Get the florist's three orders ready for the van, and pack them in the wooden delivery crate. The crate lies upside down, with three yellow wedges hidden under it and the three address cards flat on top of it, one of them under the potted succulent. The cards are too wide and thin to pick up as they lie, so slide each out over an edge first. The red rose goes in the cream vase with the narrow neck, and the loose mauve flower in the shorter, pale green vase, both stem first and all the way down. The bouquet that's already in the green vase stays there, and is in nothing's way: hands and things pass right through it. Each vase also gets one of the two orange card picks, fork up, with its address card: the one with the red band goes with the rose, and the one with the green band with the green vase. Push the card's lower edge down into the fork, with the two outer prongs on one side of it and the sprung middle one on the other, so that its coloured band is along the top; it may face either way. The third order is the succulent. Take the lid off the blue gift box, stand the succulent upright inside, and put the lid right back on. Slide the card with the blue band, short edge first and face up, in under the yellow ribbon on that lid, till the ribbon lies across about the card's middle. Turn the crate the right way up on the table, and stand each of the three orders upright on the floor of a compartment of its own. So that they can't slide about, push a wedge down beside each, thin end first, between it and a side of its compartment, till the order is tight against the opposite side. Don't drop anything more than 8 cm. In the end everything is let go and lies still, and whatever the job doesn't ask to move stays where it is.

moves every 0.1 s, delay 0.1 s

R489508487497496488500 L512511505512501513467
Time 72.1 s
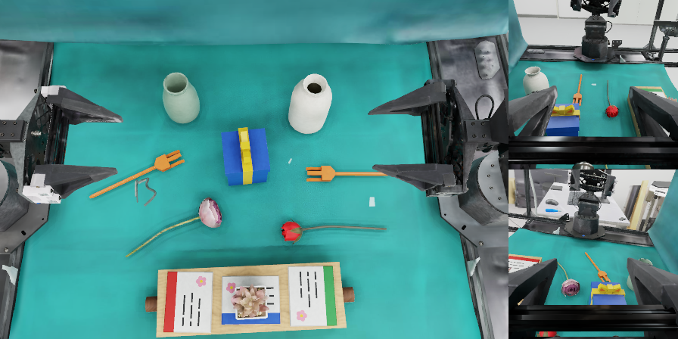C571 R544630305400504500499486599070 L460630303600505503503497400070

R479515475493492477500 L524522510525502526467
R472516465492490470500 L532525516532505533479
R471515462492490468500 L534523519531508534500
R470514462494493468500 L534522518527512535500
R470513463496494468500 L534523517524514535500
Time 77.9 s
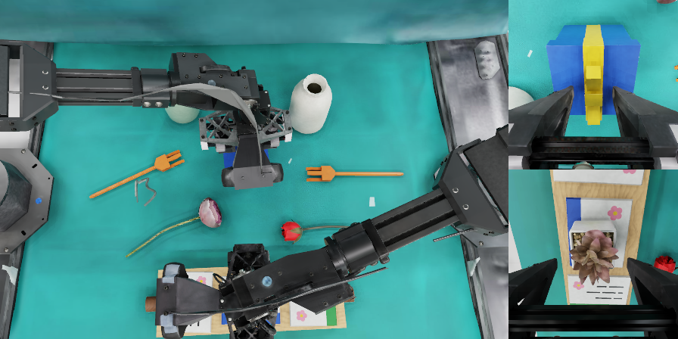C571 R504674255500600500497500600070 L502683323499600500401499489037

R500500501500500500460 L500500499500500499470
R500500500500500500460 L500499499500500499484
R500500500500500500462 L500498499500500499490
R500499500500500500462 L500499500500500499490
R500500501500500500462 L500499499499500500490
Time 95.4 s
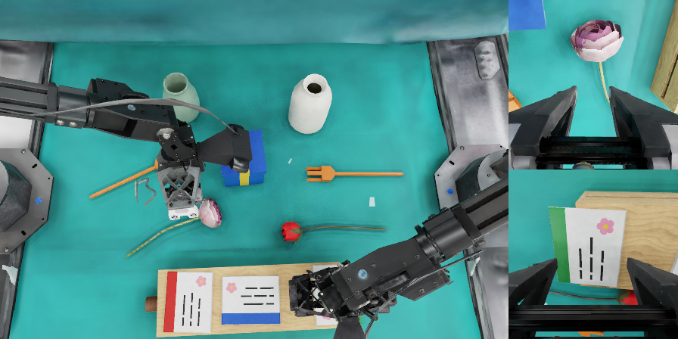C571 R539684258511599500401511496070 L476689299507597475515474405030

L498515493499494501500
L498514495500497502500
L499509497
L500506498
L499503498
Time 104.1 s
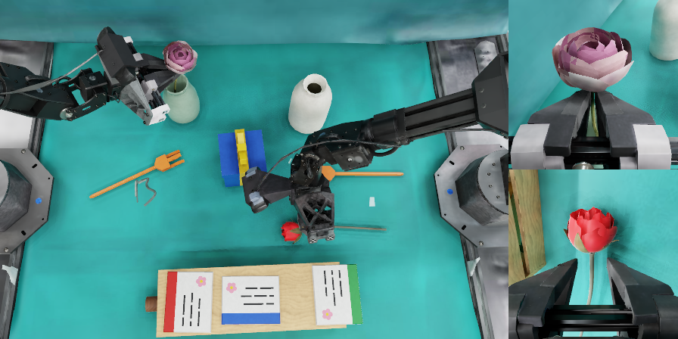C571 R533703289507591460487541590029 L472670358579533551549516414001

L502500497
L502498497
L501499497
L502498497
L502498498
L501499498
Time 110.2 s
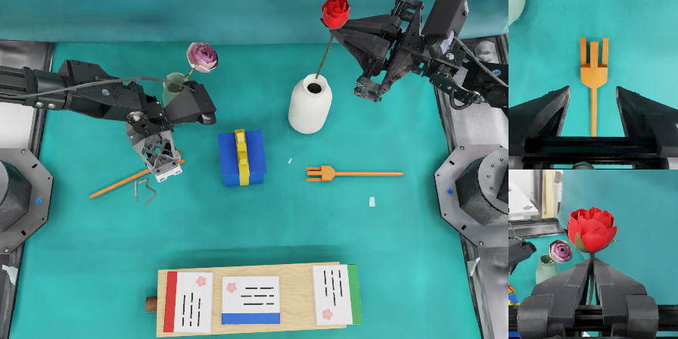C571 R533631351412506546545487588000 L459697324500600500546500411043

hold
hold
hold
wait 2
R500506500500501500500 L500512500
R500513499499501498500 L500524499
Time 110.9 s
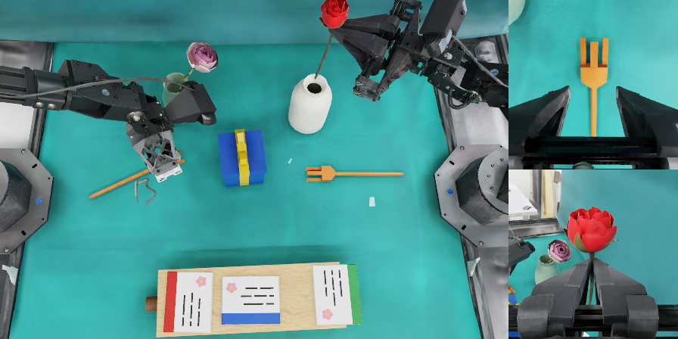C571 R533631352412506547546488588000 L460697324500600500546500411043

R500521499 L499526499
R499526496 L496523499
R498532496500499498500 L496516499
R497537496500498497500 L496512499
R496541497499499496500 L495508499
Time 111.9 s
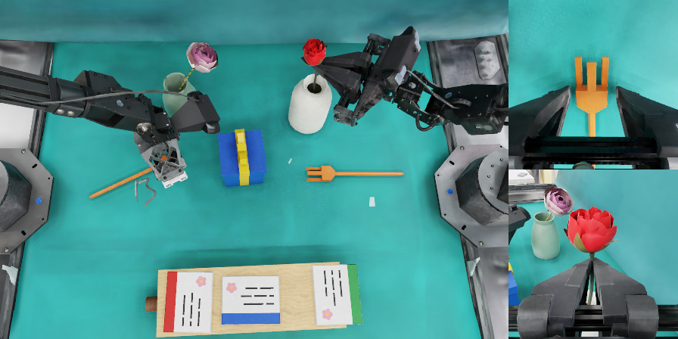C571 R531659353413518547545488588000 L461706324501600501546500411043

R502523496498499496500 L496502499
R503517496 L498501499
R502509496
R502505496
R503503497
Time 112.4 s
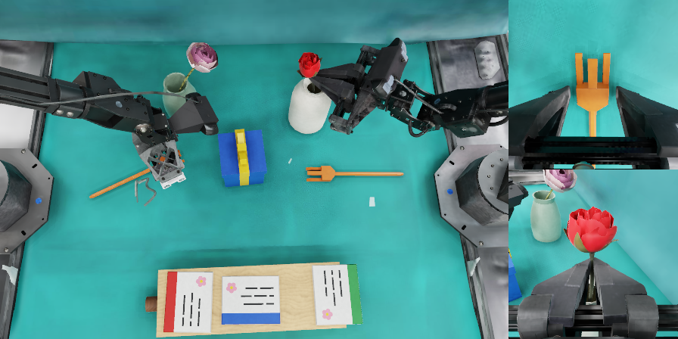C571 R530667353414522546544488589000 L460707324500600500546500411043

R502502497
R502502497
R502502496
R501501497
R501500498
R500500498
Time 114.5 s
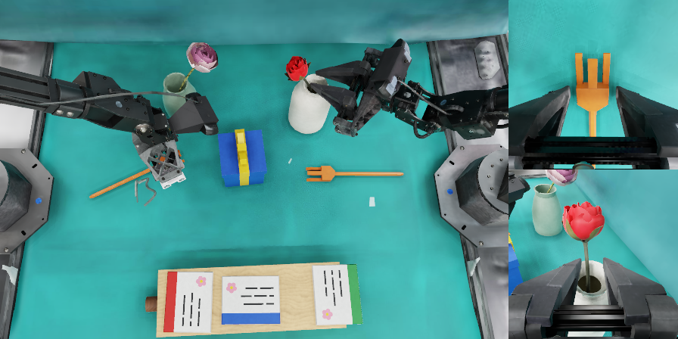C571 R534667351415528545544489589021 L460707324500600500546500411043

R532500467497497489500
R523509454503491492500
R516517445507486495500
R512521441510482496500
R511521441512481496500
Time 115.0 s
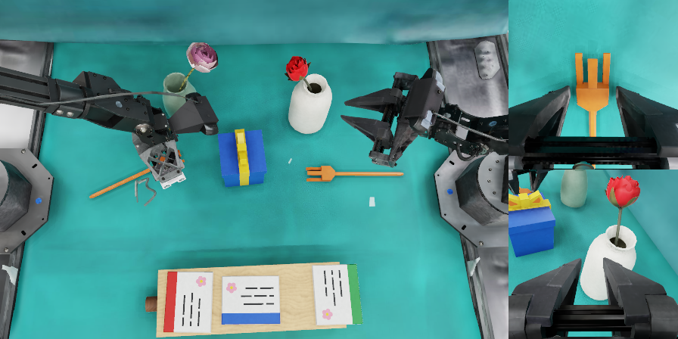C571 R545667333414536537531479593021 L460707324500600500546500411043

R512521442515479495500
R512521442517477494500
R513522443521476492500
R513522443524474492500
R512522443528474493500
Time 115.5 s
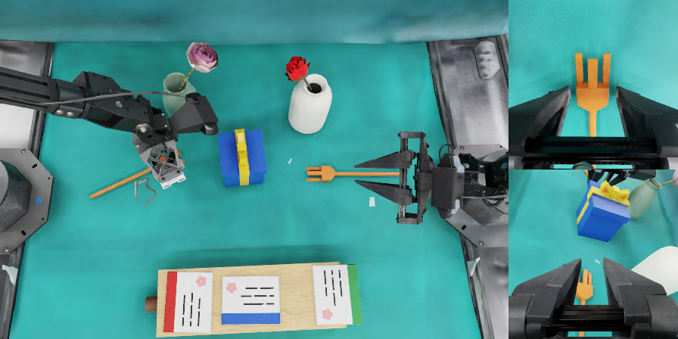C571 R550675305407535513495453588021 L460707324500600500546500411043

R512521445531475494500
R513521445535476497500
R511518443537477500500
R510517441538481505500
R509516442538485508500
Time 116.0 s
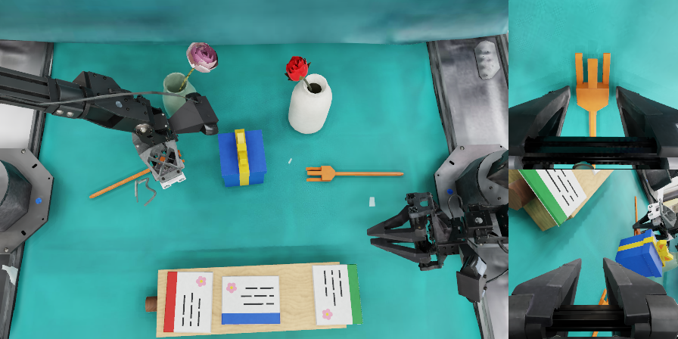C571 R556683279407537495464418544021 L460707324500600500546500411043

R508515447532491511500
R505513453526495512500
R498509471516498508500
R491506485508500505500
R488503495503501502500
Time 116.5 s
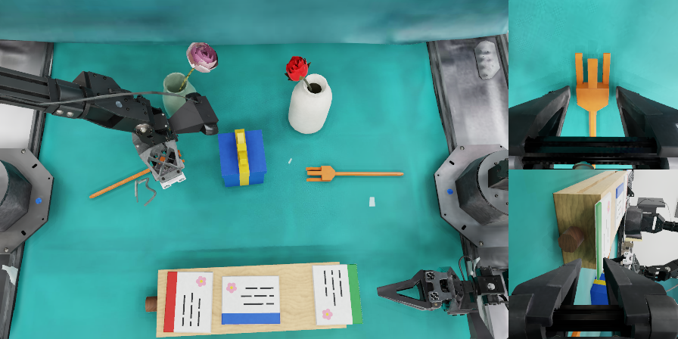C571 R558689259403526496474403502021 L460707324500600500546500411043

R488502500
R493501501
R496501501
R499501501
hold
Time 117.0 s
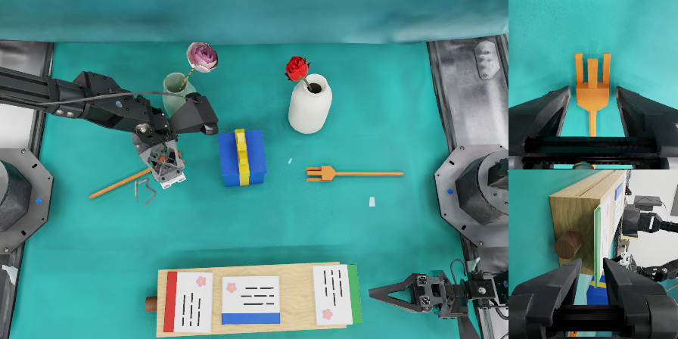C571 R555689258403525497475403501021 L460707324500600500546500411043

hold
R488501501
R478501501
R475501503
R478502502
R485501499
R489501499
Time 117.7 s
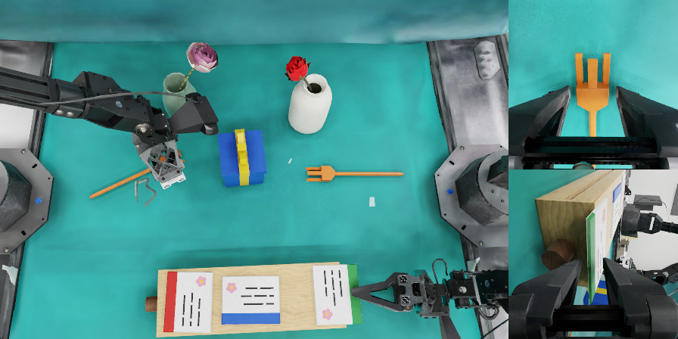C571 R547689259403525498475403501021 L460707324500600500546500411043

R493500499
R497501499
hold
hold
hold
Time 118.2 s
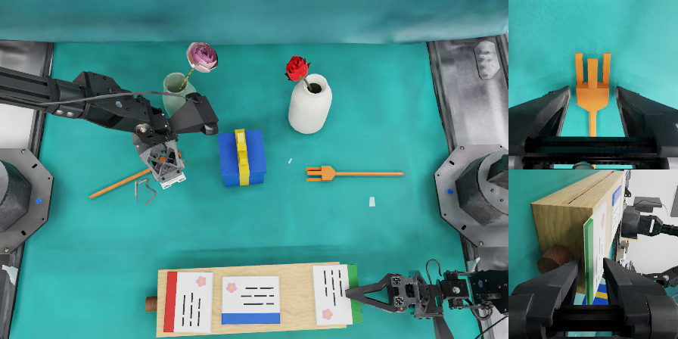C571 R545690258403525497475403500021 L460707324500600500546500411043

hold
R499500500500500500479 L500500500500501499475
R500500501500500500479 L500500501500500499475
R500500501500500500491 L500500501500500499486
L499500500500500500490
L499500500500500500490
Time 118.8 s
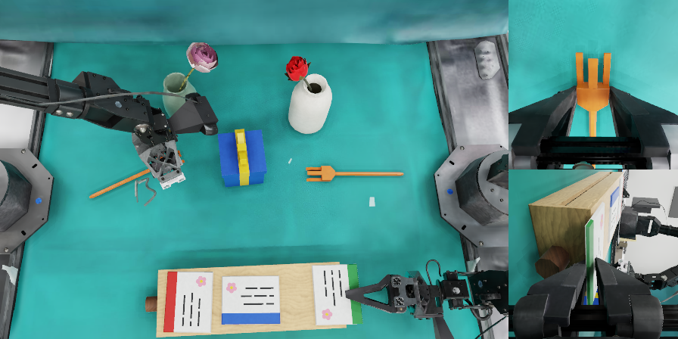C571 R545689258403524497476403500005 L460707324500600500546500411029

L500500501500501500490
hold
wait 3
R500491501 L500488500
R500482501 L500475500
R497472503498501501497 L505464493500505500490
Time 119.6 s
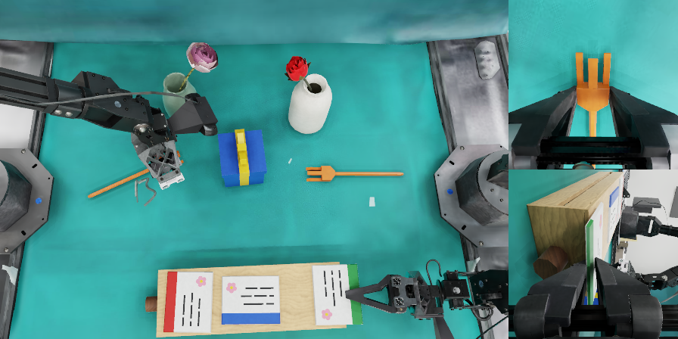C571 R545688258403525497475403500003 L459705323499600500545500411029

R494468506497502503500 L511460486500509500490
R480460516494506506500 L519459471499518502490
R467455524492509508500 L523459461499524504490
R456457530494511509498 L525459455499527505490
R451460529496512510498 L525459453499527504490
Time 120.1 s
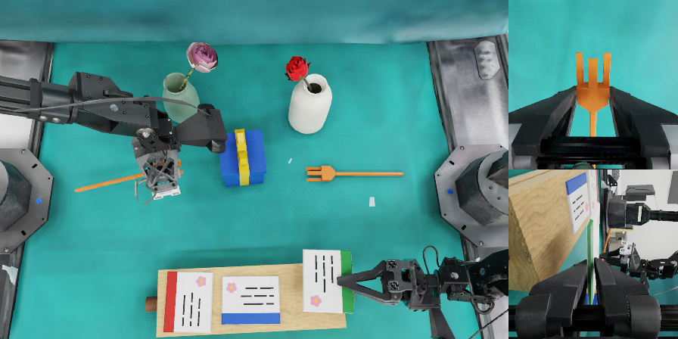C571 R537674264402521503479403508003 L462691313492600499524501403029

R446472529500511509498 L523460453499526505490
R443482530503510507498 L524462453499525506490
R449496527506508503498 L523467458500522504490
R455504523507506501498 L523471463500519502490
R467507514506503501498 L522481476499511497490
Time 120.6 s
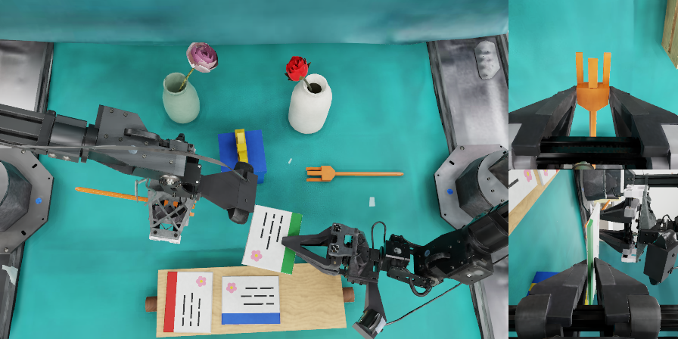C571 R515668278403514520487401509003 L471677293483599502486499401029

R474506510505502501498 L522488486499506493490
R485501503503501501498 L519492493499502492490
R492496500 L518494496499501493490
R495492497501500503498 L513495497500500495490
R496492498 L508495498500500497490
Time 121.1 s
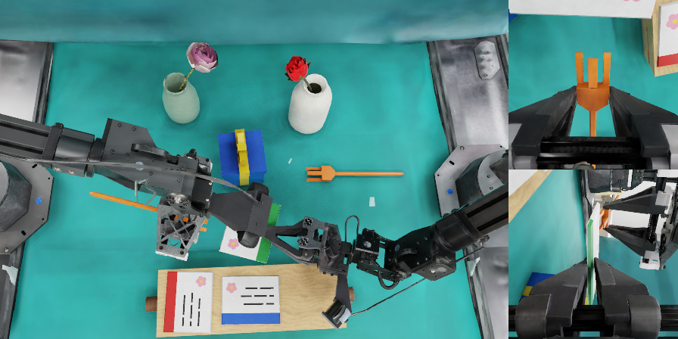C571 R507672282404515523485401504003 L477674288489599502478499402029

R497492498501500503498 L507494499
R497492497 L506494498
R498494498 L506494498
R498496498 L506494498
R499498498 L505495499
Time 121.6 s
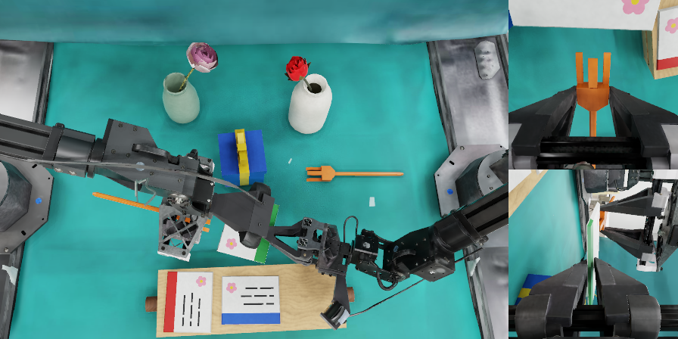C571 R507671282404513524487401504003 L478674288490600502478499402029

L502496500
R500499498 L501498499
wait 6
L502500500500500499490
L505501500500500497490
L506502498499500497490
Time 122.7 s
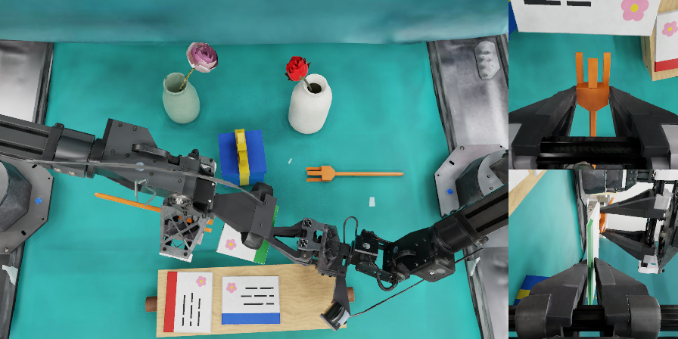C571 R506671282404513523488401504003 L479673288492600502478500402029

L506502499499500497490
L505501498499500497490
L506501499500500497490
L506501499500500497490
L507500499499500496490
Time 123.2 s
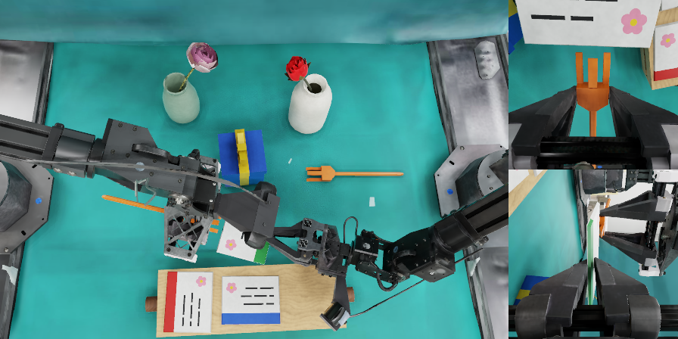C571 R506671282404513523488401504003 L482673287497600501478500402029

L506501497499500496490
L507501497499500496490
L507500498499500496490
L507500498499500496490
L508500497
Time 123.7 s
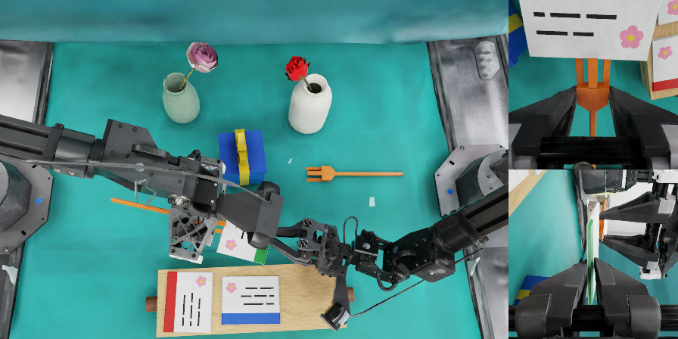C571 R506671282404512523488401504003 L485673287502600500478501402029

L510500497500501499490
L511500496500502501490
L512500496
L513499496501502501490
L513500497501503502490
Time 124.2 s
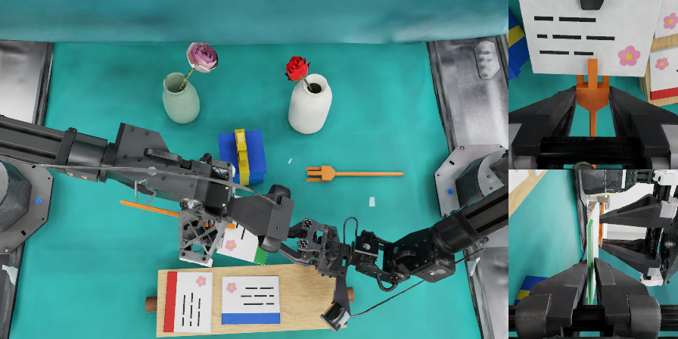C571 R506671281404513523488401504003 L489673285502600500478501402029

L509500498
L504500499
L503499499
L503499501
L503499500
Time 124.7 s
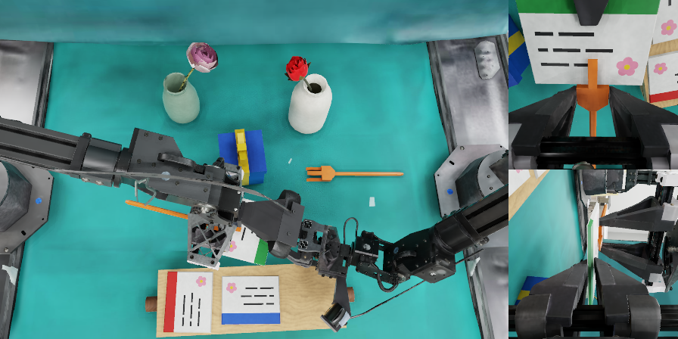C571 R506671281404513523488401504003 L491674285499600501476501403029

L503499500
L502500500
L503500501
L502499500
L502499500
L502499500
hold
L502499500
L502499500
L502499500
L503499500
L502500500
L502499500
R500500500500500500540
R500500500500500500540 L502499500
R500500501500500500531
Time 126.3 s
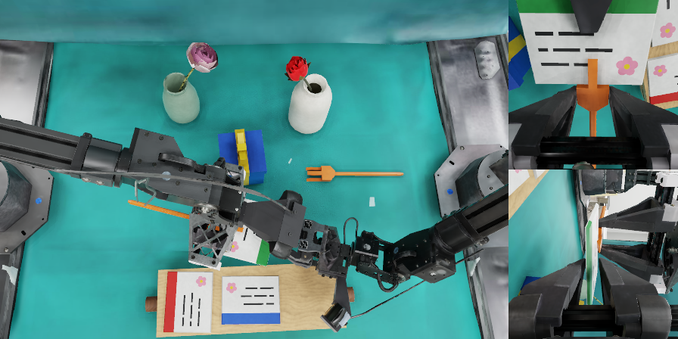C571 R506671281404512523488401504022 L492673285501600501475501403029

R500500500500500500512 L497501501
L497501501
L497501500
hold
hold
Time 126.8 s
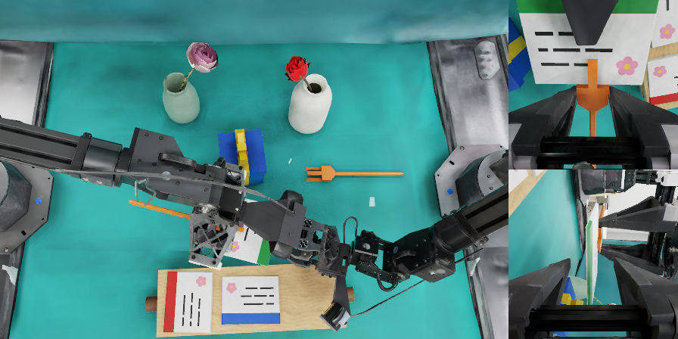C571 R506670282404512523488401504043 L492673285501600501475501403029

R514501496 L498501501
R526501493
R527501488495496496500
R521503484489493493500
R509504485482489487500
R501506483478486482500
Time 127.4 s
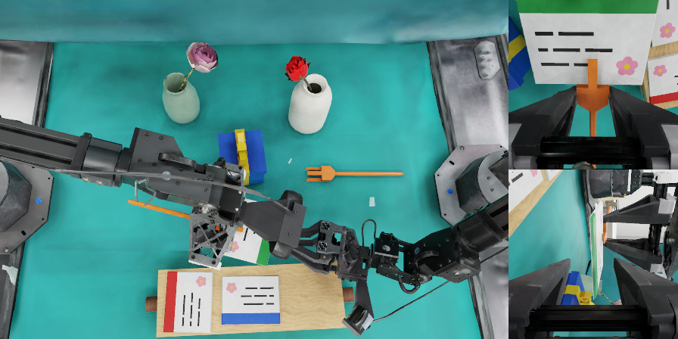C571 R514671278404520518482402511043 L492673285501600501475501403029

R494507484478485478500 L494490518498494488490
R490508485479485476500 L489479536496489477490
R487505482482485474500 L488466550496485467490
R486503481486485473500 L487464554496483465490
R485503480489485472500 L487467551498484465490
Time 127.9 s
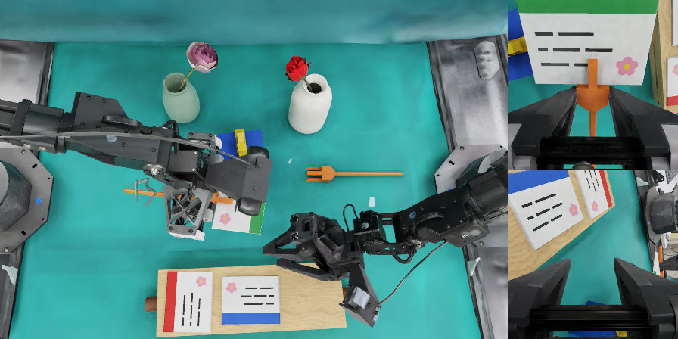C571 R511675271417554487445422531043 L488667296527596500487503401029

R485502480492485472500 L487469549499484465490
R486505481498485470500 L487471549500484466490
R486506483502484469500 L487470549501483466490
R487506484507485468500 L487470549503483467490
R487504485509486468500 L486470550504483467490
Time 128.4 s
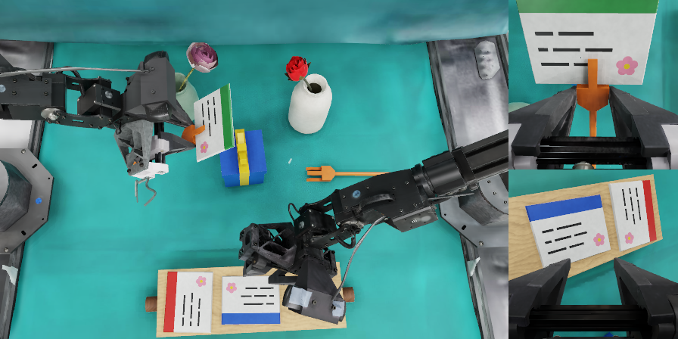C571 R505676263454583468411457518043 L481652318571570512513504401029

R487504486514487470500 L486471551506483469490
R487503486517488471500 L485470553507483470490
R487503484518491476500 L484470553509483471490
R489501482518492480500 L484470553510483472490
R493503485515495485500 L485475549509484475490
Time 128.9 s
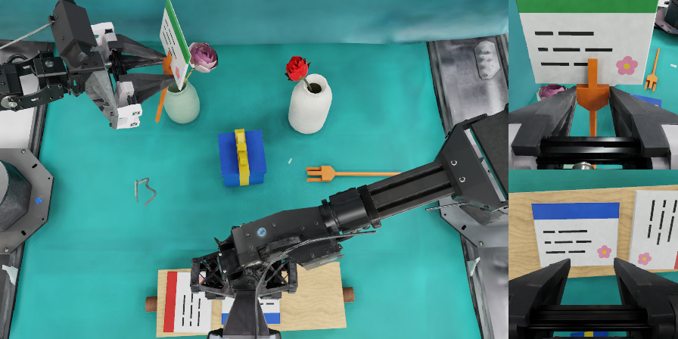C571 R499679259498599487400498499043 L473638340588528538539502408029

R498506489512497489500 L486478545509486479490
R499506493507498494500 L492495530506491487490
R500504495503498498500 L496508517503495494490
R500500496 L500514507
R501498496 L501514503
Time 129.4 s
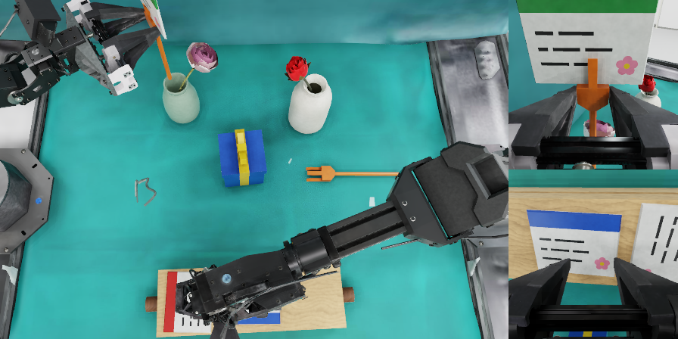C571 R497684257511599501401511497043 L468631353585502553553500415029

R501496495 L501511503
R501496495 L502508502
R502497495 L501507503
R501497496 L501507503
R501497495 L501506503
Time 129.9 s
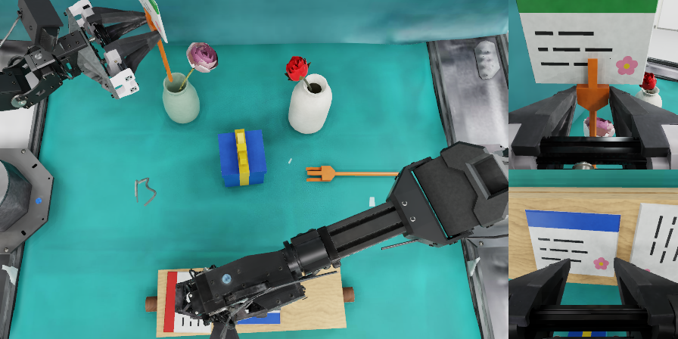C571 R497684257510599501401510497043 L468633353585501553553501415029

R501497496 L502506503
R501498497 L501505502
L500501502
hold
R499497501
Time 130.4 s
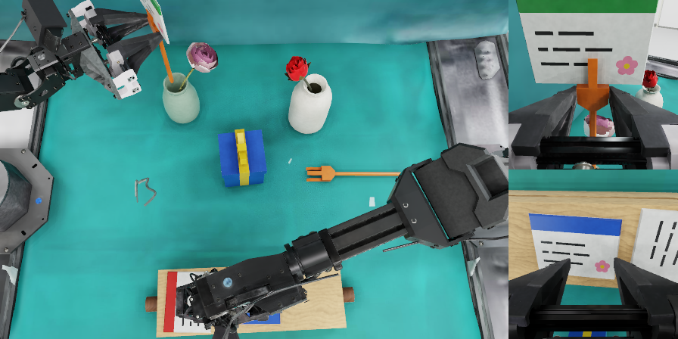C571 R498683256510599501401510497043 L468634354585502553553500415029

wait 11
R500506500499500500527 L501506500
R500511500499500500527 L502514499
R501516502500500500516 L501520499
R503518503 L501522497
R503516502 L501524497
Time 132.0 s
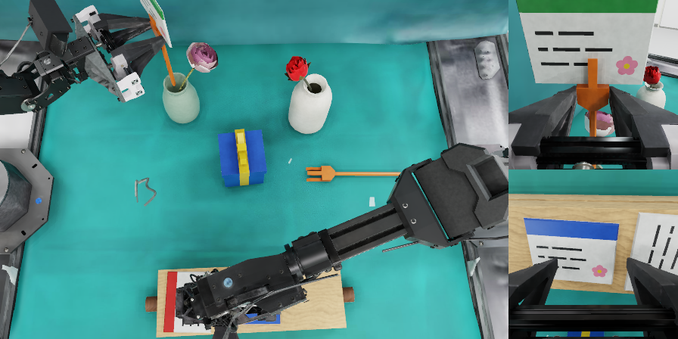C571 R497685255509600500400509497069 L469639355584502554554500416029

R502515503 L501526497
R503512502 L503529497499501503490
R504510503 L504533498497501505490
R509509504 L504535499497501506490
R514507503 L505535498497501506490
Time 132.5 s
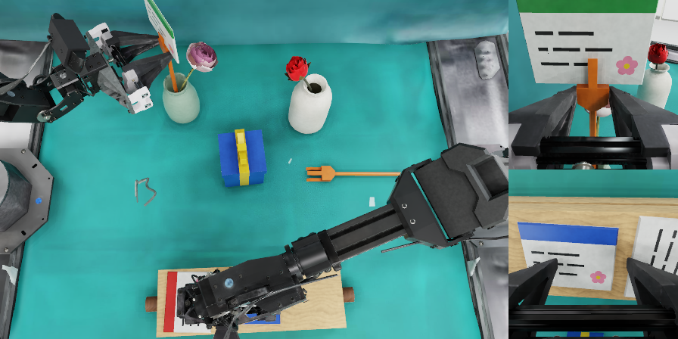C571 R497688255509600500400509497070 L470651355584506554554500416029

R522505503 L503532498497501505490
R529503502 L501529497497501504490
R535503500 L500521496498501503490
R539504500 L500515496
R540503499 L499509496
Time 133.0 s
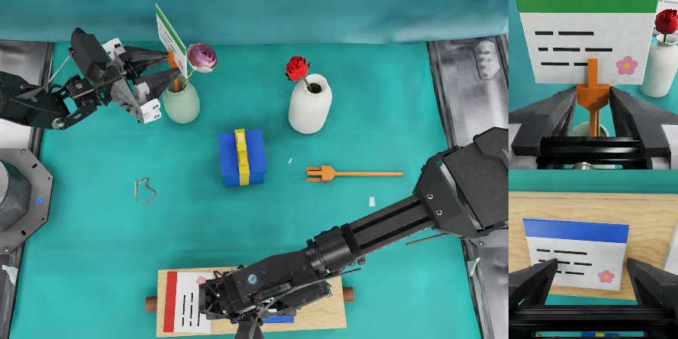C571 R506689257509600500400509496070 L471663356583514554554500416029

R540504500 L499505496
R540504501 L499502496
R540504502 L499502496
R540505502 L499502496
R541506501 L500501496
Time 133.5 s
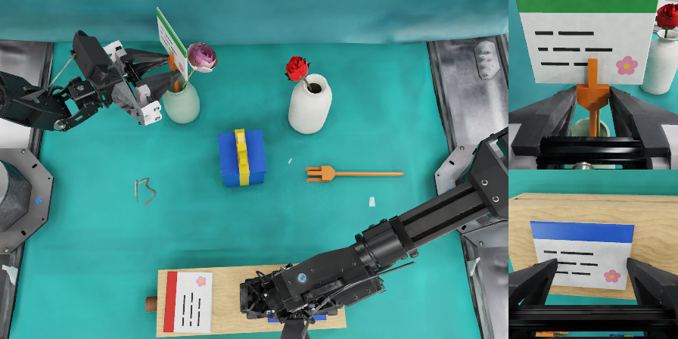C571 R522688257508600500400508496070 L471664356583514554554500416029

R538505501 L501500498
R534505501 L500501498
R527506502
R522507503
R514507502
